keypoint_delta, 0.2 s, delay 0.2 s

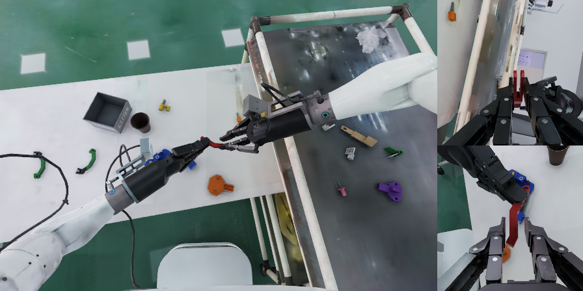R 46 583 203, -76 64 -8, 8 21 97, 23. L -6 600 209, 78 13 61, 0 -98 21, 12. Camera 809, 5 95 32, 100 -5 0

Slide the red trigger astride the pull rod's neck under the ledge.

R494504498502505522498495476 L500500500499512498499488503
